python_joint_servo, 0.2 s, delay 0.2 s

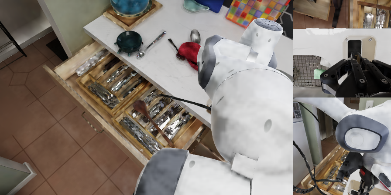R joints -19 11 -36 -116 9 118 15, 335 -435 274, -7 10 -99, 96 27 -4, 11. Camera 167 -13 952, 43 -24 -87, -51 -86 -2
arm.servo_j([-0.325, 0.199, -0.622, -2.021, 0.161, 2.062, 0.263])
arm.gripper.move(0.011)

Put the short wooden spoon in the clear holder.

arm.servo_j([-0.338, 0.203, -0.615, -2.032, 0.207, 2.093, 0.219])
arm.gripper.move(0.022)
